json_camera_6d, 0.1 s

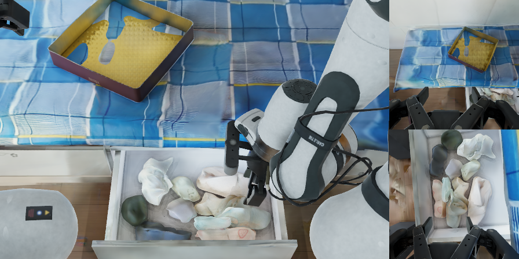R 127 142 1038, -18 60 78, 9 -78 62, 72. L -333 -166 731, 1 10 99, 100 2 -1, 89. Camera 851, 0 -57 -82
{"right": {"position": [0.127, 0.142, 1.038], "rotation": [-0.979, -0.181, -0.089, 0.087, -0.778, 0.622], "gripper": 0.072}, "left": {"position": [-0.333, -0.166, 0.731], "rotation": [0.018, -0.995, 0.100, 1.000, 0.017, -0.009], "gripper": 0.089}}

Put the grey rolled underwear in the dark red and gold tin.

{"right": {"position": [0.152, 0.163, 1.061], "rotation": [-0.984, -0.170, -0.060, 0.099, -0.787, 0.609], "gripper": 0.073}, "left": {"position": [-0.333, -0.166, 0.731], "rotation": [0.018, -0.995, 0.100, 1.000, 0.017, -0.009], "gripper": 0.089}}
